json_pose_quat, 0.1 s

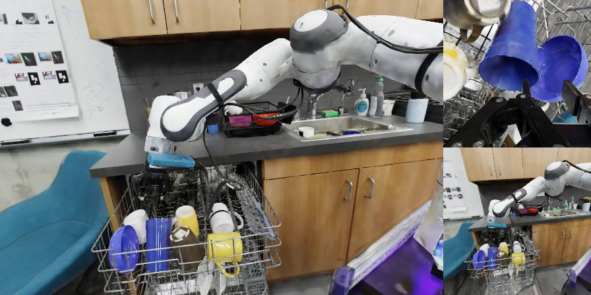R 567 491 -64, -11 35 -93, -11 93 36, 40. Camera -67 573 306, 83 -47 -32, -51 -86 -7
{"arm": {"position": [0.567, 0.491, -0.064], "rotation": [0.044, 0.064, -0.980, -0.181], "gripper": 0.040}}

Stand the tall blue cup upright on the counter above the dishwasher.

{"arm": {"position": [0.566, 0.491, -0.068], "rotation": [0.056, 0.058, -0.980, -0.181], "gripper": 0.039}}
